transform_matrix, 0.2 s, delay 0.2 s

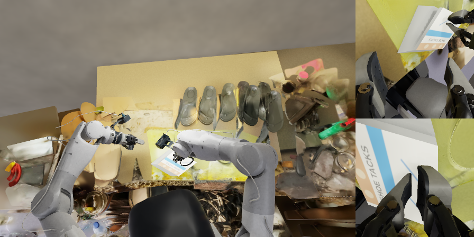R 447 -47 48, 14 16 -98, 73 -68 0, 5. L 508 137 122, 0 -72 -70, -22 -68 70, 69. Camera 22 -23 1226, 48 -3 -88, -10 -100 -2
right matrix: 0.664 0.734 0.143 0.447 0.717 -0.679 0.156 -0.047 0.211 -0.001 -0.977 0.048; gripper: 0.005
left matrix: 0.975 -0.222 -0.004 0.508 -0.157 -0.679 -0.717 0.137 0.157 0.700 -0.697 0.122; gripper: 0.069

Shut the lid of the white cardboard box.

right matrix: 0.661 0.736 0.145 0.446 0.720 -0.677 0.155 -0.047 0.212 0.002 -0.977 0.037; gripper: 0.004
left matrix: 0.975 -0.222 -0.003 0.508 -0.158 -0.680 -0.716 0.137 0.157 0.698 -0.698 0.122; gripper: 0.070
